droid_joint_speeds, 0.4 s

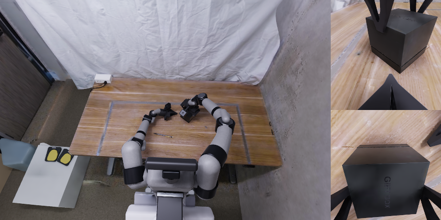R joints -67 23 -75 -55 -20 -24 -59, 534 -131 77, 5 5 -100, 64 76 7, 89. L joints -19 4 -13 -54 -2 -16 -70, 542 -35 27, 10 -95 -28, -99 -11 1, 0. Camera -160 8 1196, 53 3 -85, 4 -100 -1

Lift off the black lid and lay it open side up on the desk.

[0.00, 0.00, 0.00, 0.00, 0.00, 0.00, 0.00, 0.01, -0.06, -0.14, 0.18, 0.25, -0.11, -0.14, -0.08, 1.00]
